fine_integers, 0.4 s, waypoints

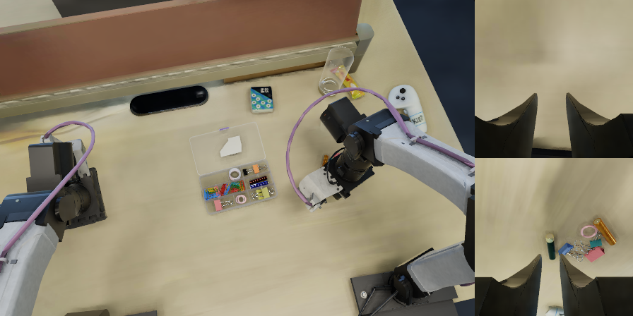R 247 -248 55, -6 6 -100, 89 45 -3, 19. L 241 303 109, 39 5 -92, 11 -99 0, 30. Camera 3 43 868, 38 -6 -92, -16 -99 0
24684,-24805,5468,-16084,-25962,-332,1912,24054,30341,10903,-30491,-1613,-6233,3021

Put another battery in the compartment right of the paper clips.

25017,-26096,3876,-15414,-26751,-166,1871,24042,30345,10889,-30492,-1607,-6205,3010
